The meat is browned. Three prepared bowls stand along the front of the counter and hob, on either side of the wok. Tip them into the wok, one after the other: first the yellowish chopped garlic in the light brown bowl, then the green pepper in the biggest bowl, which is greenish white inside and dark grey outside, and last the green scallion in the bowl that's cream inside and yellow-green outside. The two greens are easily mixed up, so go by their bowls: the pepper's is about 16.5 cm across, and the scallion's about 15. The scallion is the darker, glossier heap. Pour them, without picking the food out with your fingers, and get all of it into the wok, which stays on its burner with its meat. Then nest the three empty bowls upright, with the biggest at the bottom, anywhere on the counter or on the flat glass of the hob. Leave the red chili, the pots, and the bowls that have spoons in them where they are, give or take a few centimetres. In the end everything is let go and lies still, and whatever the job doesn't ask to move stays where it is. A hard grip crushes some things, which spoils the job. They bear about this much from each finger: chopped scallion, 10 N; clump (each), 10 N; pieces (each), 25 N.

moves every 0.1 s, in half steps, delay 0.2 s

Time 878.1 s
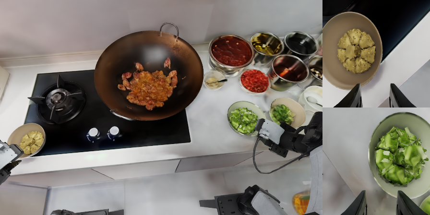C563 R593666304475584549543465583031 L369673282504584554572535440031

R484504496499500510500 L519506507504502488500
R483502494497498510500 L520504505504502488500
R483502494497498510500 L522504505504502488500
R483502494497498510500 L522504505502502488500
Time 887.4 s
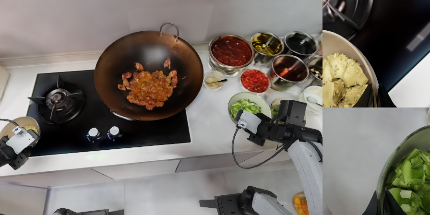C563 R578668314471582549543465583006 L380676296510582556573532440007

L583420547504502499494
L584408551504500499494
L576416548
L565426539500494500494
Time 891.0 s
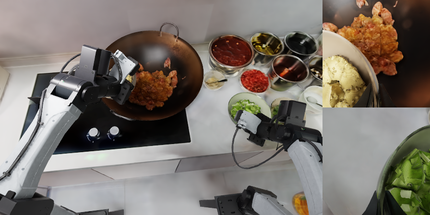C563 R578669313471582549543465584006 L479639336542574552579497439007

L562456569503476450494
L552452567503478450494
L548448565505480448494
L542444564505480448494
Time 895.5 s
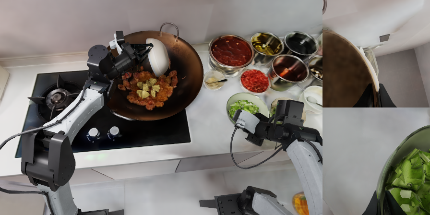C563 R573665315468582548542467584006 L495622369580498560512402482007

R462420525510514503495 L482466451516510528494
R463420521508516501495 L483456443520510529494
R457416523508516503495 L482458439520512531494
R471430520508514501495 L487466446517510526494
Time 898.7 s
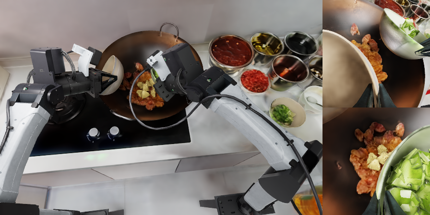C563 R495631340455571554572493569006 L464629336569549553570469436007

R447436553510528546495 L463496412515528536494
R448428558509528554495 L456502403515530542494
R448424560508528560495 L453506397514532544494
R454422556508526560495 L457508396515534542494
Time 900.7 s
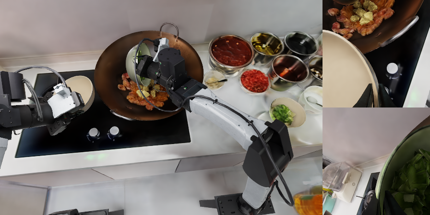C563 R477625361430517570552579533006 L438634308549574547548523415007

R523420523519514553495 L507502491497502496494
R527418522519516555495 L504502497
R530420520517516551495
R532424520518516549495
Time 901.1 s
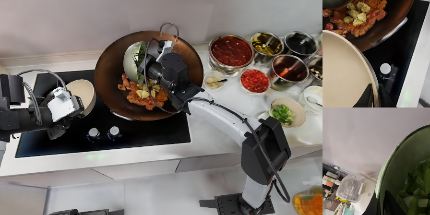C563 R478623363430506571539586532006 L439634306551574545547520414007

R534428521516516548495
R532436518515516540495
R528450516512516530495
R524462513510514519495
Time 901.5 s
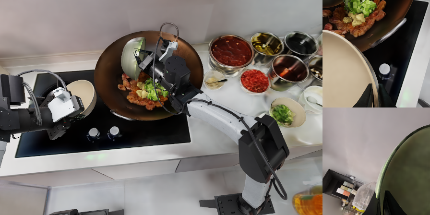C563 R479618364432491573524591534006 L440634306551574545547520414007

R521468511508512515495
R521472511508512513495
R521474511506512513495
R519476511507512511495
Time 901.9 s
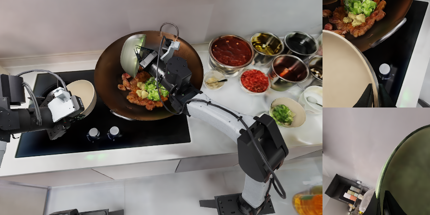C563 R480616365434488574522591534006 L440634306551574545547520414007

R513482508505508509495
R507488505503504504495
R502496502
hold
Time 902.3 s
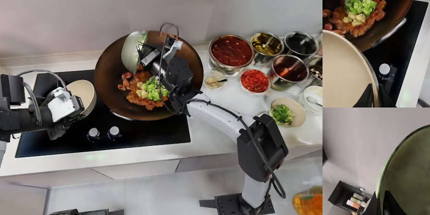C563 R482614366438483577519591536006 L440634306551574545547520414007

hold
R496502497
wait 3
R505498491501498492495
R515496482504498484495
R527494467506494473495
R540482455511492465495
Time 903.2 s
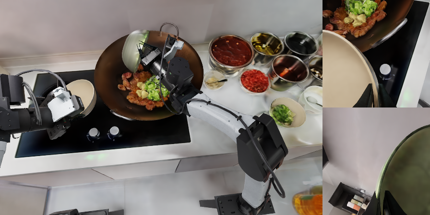C563 R482615366438484577521591536006 L440634307551573545547520414007

R553458438515490460495
R560440427522488456495
R561442419524486455495
R559458419523484451495
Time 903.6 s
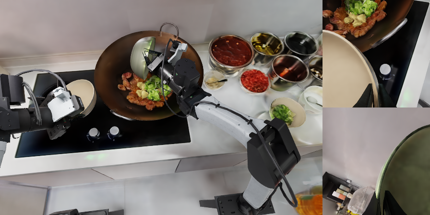C563 R490616360433495574538584539006 L440634307551573545547520414007

R557482421519484446495
R555502421518484442495
R557516419516484442495
R557520417516484442495
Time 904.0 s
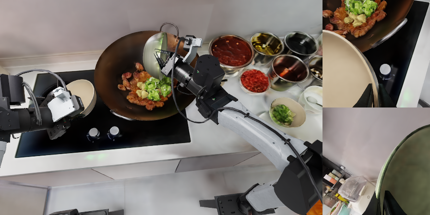C563 R500610350429503570552569550006 L440634307551573545547520414007

R560520415516482442495
R562520413516482442495
R543518433512484455495
R543526431512484457495
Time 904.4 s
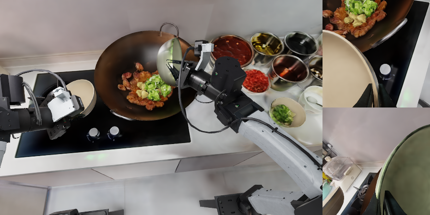C563 R509610341427514567563553557006 L440634307551573545547520414007

R546534429510484453495
R538536439507486461495
R545532433509486459495
R550534428512482457495
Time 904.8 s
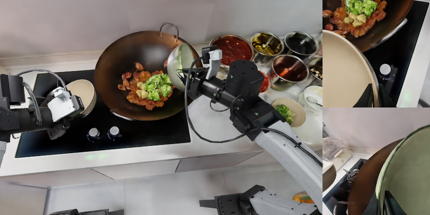C563 R516612332428525564569536563006 L440634307551573545547520414007

R541532437509484463495
R545540431509484461495
R544546427510482457495
R537546436505482462495
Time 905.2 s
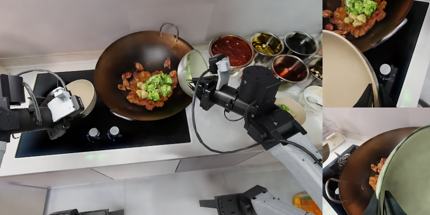C563 R522614326429531563570523567006 L440634307551573545547520414007

R541552435505482460495
R543560431507480459495
R537556436505482464495
R539562433505480462495
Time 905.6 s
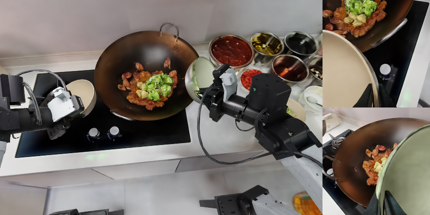C563 R528619319432540561569507572006 L440634307551573545547520414007

R537566432506476458495
R532562442503478464495
R532572440501478462495
R532580440501476460495
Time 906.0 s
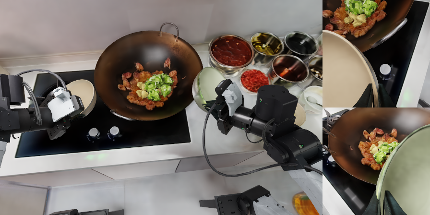C563 R535627311436550559564492576006 L440634307551573545547520414007

R527574445501478464495
R529580447501478462495
R529586451501476460495
R526580455501478464495
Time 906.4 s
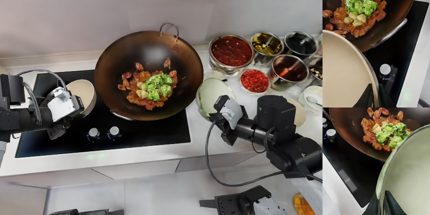C563 R538635306439557555556482581006 L440634307551573545547520414007

R526588457499478464495
R525592461499476464495
R523588463499478466495
R523592465499476466495
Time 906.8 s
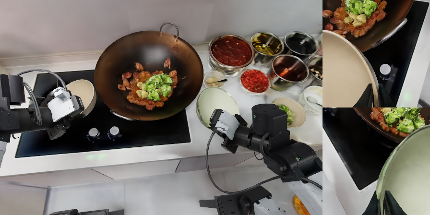C563 R542648302445566550543472586006 L440634307551573545547520414007

R521594466499476466495
R518592470499476466495
R516588474500478468495
R511578479502478472495
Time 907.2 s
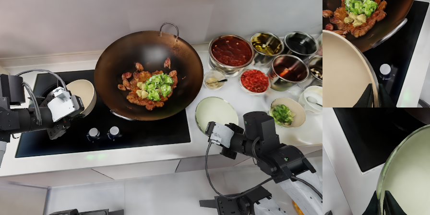C563 R545662299452575545531467589006 L440634307551573545547520414007

R508570483501480478495
R508562485499484480495
R506542487498486486495
R504536486497488490495
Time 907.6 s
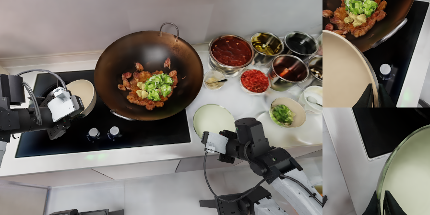C563 R546671298456579542523464591006 L440634307551573545547520414007

R504532486497490492495
R504536482497492492495
R505538480495494491495
R505536480495494493495
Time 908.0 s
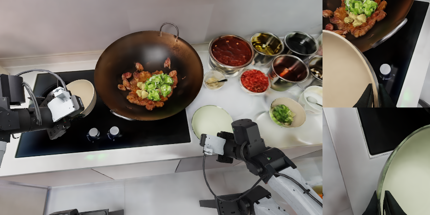C563 R546674298457579543519462590006 L440634307551573545547520414007

R505532480495492493495
R504532482495492493495
R504528482493494493495
R504524482493494493495
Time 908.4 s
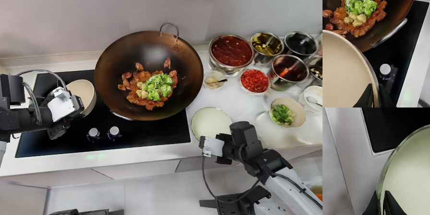C563 R546677298457580543517461590006 L440634307551573545547520414007

R505520480493496495495
R505518480493494495495
R505518478493494495495
R505518478493494495495
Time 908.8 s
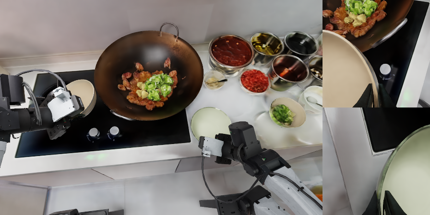C563 R546678298458580543517461590006 L440634307551573545547520414007

R505516478493496495495
R503512480492498497495
R502508486494498497495
R503504490
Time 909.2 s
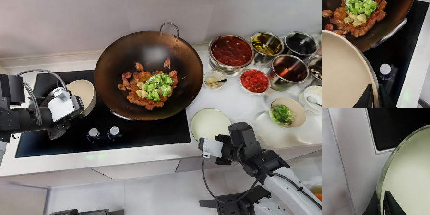C563 R546680297458581541515462591006 L440634307551573545547520414007

R503502494
R500500498
hold
R500506502
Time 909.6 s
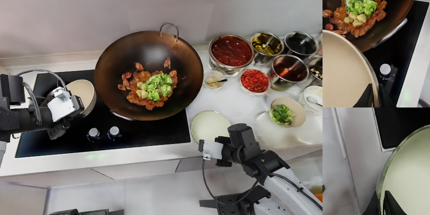C563 R546680295459582539514463592006 L440634307551573545547520414007

R500512502
R500514502
R497514504
R497510510
R494508511
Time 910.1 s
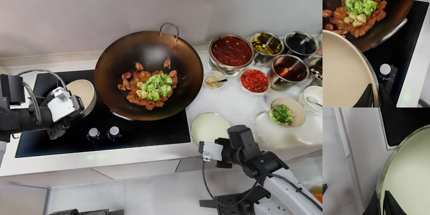C563 R547683294459583537513465593006 L440634307551573545547520414007

R496510512
R496512512
R497510510
R497510510
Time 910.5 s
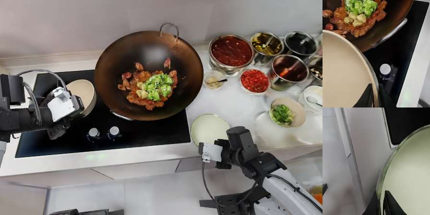C563 R547685294459583538513465593006 L440634307551573545547520414007

R497510510
R499510508
R501514504
R504518499
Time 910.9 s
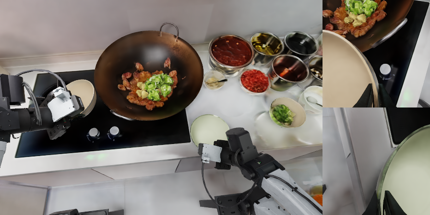C563 R547686294458582539514463592006 L440634307551573545547520414007

R504520497
R500500500500500500495
R500500500500500500495
hold
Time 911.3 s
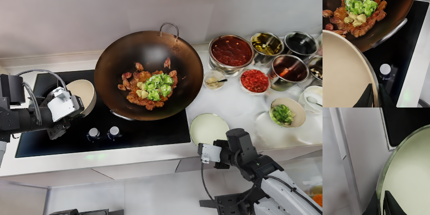C563 R546687295458580541513460591006 L440634307551573545547520414007

hold
R502500500498500500525 L520492503502504500494
R502500500498500500525 L542482504506508503494
R502502498498502500518 L566472507510512503494
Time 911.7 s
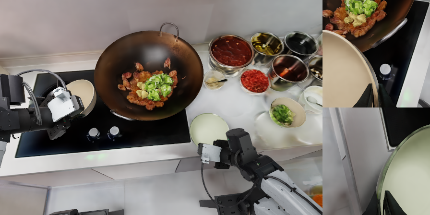C563 R546686295457580542513459590021 L440634306551574544547520414007

R501504496 L580460509514516504494
R501504494 L563456512516510504494
R503490494 L562454516518510504494
R501476492 L566460517518508504494
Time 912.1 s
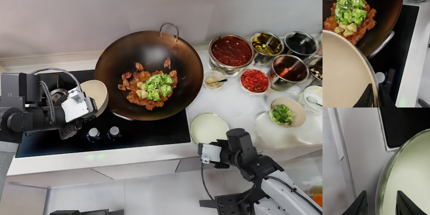C563 R546686296457580542513459590030 L451632305554574541538522410007

R501462490 L579462516518512504494
R507454491 L585468515518512504494
R518454488492504497500 L586474517518512504494
R524452487488506496500 L586480519517510506494
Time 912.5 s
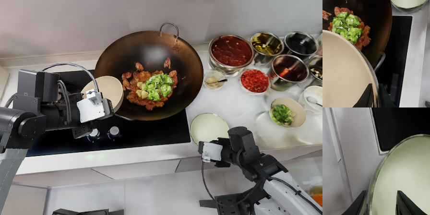C563 R546678297456578545514457589030 L465628304556573539528528408007

R520472485488504496500 L559484524514504504494
R536480489486506496500 L557486524516504504494
R553486493484508496500 L564490521516504502494
R568474501486512496500 L581494515518508504494
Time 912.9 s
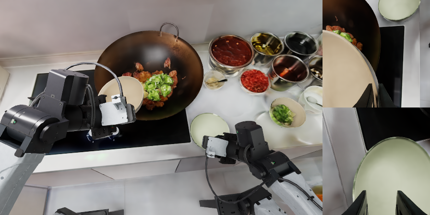C563 R550671298460579546519458589030 L476628303557573537520531407007

R543482496488502498500 L567492515514506500494
R540488491488500500500 L564496517514504502494
R548496490486502500500 L566500517514504502494
R567490499486508502500 L581508515514506502494
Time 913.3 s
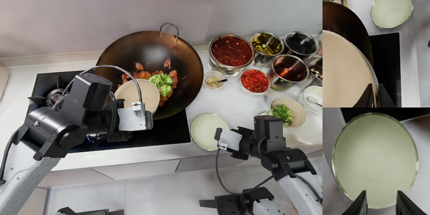C563 R559665301464579549525457587030 L485629300559573534513533407007

R543492496490502503500 L569502513512506500494
R539494493492500503500 L569504513512504500494
R544498490489500505500 L571506513514502502494
R565490496491508505500 L584512509514504502494
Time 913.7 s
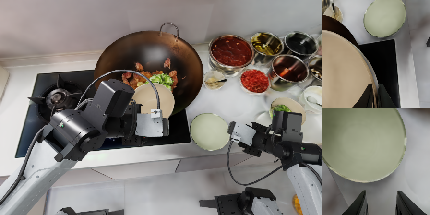C563 R571664303470582549532461586030 L496633298559575532506535407007

R543492496491502505500 L569508511512502500494
R537496495493500507500 L569506515512500500494
R541496493493500507500 L573504516514500500494
R563494496493508509500 L587510514514502500494
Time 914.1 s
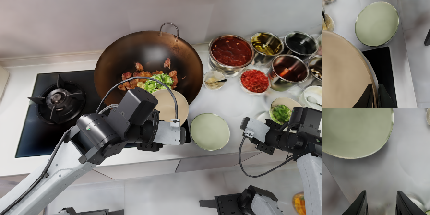C563 R583662305474583550538461584030 L506638295558576529500536407007

R541498495493502507500 L575504512512502498494
R535500495493500509500 L573504516512500498494
R541498495495502509500 L574504518512498498494
R561496498494508511500 L589508516514500498494
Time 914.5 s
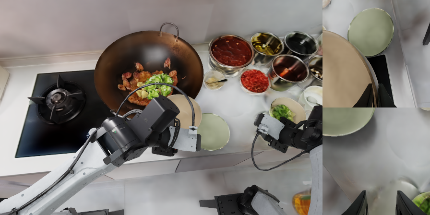C563 R594660307478583551544462582030 L515643293556578526494535407007

R541500495495504509500 L573506514512500498494
R537502495495502509500 L571514515510500499494
R541502493494504511500 L572518522510498499494
R559500498496508512500 L586524523510498499494
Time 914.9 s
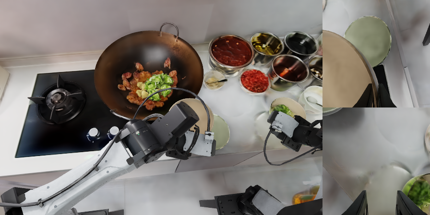C563 R605659308481584552549462579030 L525648292555580525490536407007

R539504497496506512500 L568518519510498499494
R535508497496504512500 L564526519508500499494
R542508500496504514500 L561532524508498501494
R560510504498508514500 L575538530508498499494
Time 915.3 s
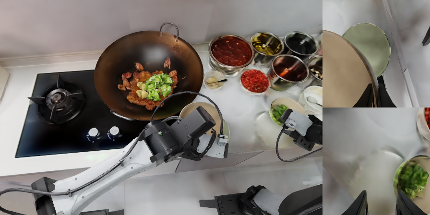C563 R616659308484584552554463576030 L534654292553581523487535407007

R540510499498506514500 L563528527508498499494
R530516502498504512500 L553536523508498499494
R527516508500504512500 L543534524508498499494
R535518511500506512500 L545530528508498497494
